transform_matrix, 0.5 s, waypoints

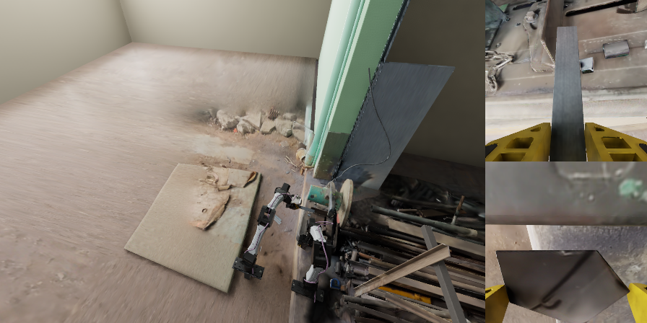R 257 -144 212, -5 -1 -100, 3 -100 0, 86. L 528 -15 283, 18 -80 -57, -97 -4 -24, 24. Camera -610 5 1739, 68 26 -68, 36 -93 0
right matrix: 0.998 0.035 -0.052 0.257 0.034 -0.999 -0.006 -0.144 -0.052 0.004 -0.999 0.212; gripper: 0.086
left matrix: -0.169 -0.970 0.175 0.528 -0.592 -0.042 -0.805 -0.015 0.788 -0.239 -0.567 0.283; gripper: 0.024

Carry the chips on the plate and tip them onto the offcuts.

right matrix: 1.000 0.018 0.017 0.267 0.018 -1.000 -0.001 -0.144 0.017 0.001 -1.000 0.223; gripper: 0.070
left matrix: -0.170 -0.970 0.174 0.528 -0.590 -0.041 -0.807 -0.015 0.789 -0.240 -0.565 0.285; gripper: 0.006
